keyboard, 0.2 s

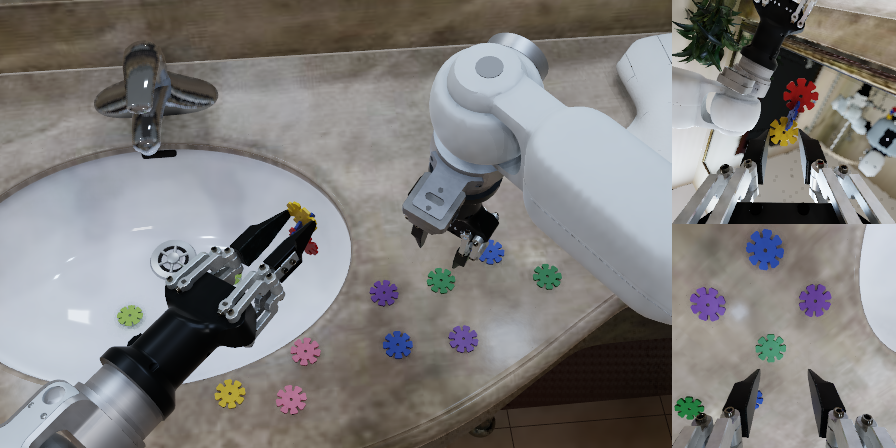R 114 909 523, -4 99 9, -82 -8 57, 43. L -36 685 419, 63 0 77, -71 39 58, 31. Camera 963, 0 85 52, 100 0 0

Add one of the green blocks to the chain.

R> a1 f8 s1 k1 e1 L> x13
